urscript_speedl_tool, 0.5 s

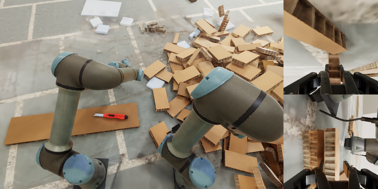R 181 936 299, -80 47 -38, -42 -88 -20, 48. L -355 985 700, -85 50 -18, 21 0 -98, 26. Camera 1031, 1 85 52, 100 -1 0

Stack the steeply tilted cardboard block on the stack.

speedl(in_tool([-0.025, -0.009, -0.210, 0.09, -0.01, -0.27]), a=5) # right
rq_move(142) # right
speedl(in_tool([-0.038, 0.057, -0.077, -0.09, -0.15, -0.25]), a=5) # left
rq_move(255) # left
